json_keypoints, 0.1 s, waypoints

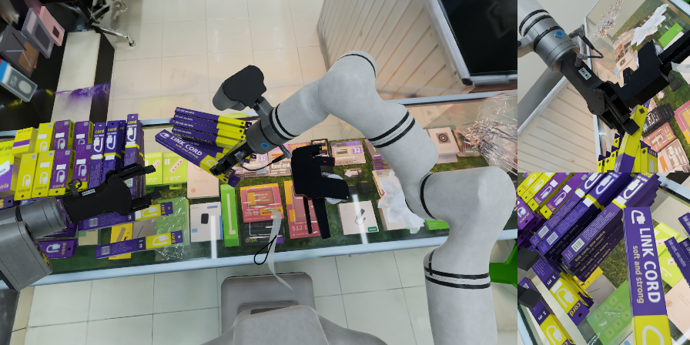R 391 96 144, -2 62 -78, 73 -53 -43, 24. L 349 223 194, 39 -82 -42, -63 9 -77, 55. Camera 195 27 660, 32 -3 -95, -9 -100 0
{"right": {"points": [392.8, 21.8, 237.9, 374.6, 107.8, 153.2, 406.9, 84.7, 134.2]}, "left": {"points": [301.9, 321.2, 244.4, 325.4, 226.7, 164.9, 372.8, 219.6, 222.9]}}

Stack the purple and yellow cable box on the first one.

{"right": {"points": [392.9, 11.1, 260.6, 373.0, 105.7, 187.8, 391.8, 88.8, 167.8]}, "left": {"points": [316.9, 314.2, 234.5, 342.0, 210.4, 167.8, 382.9, 207.1, 232.0]}}
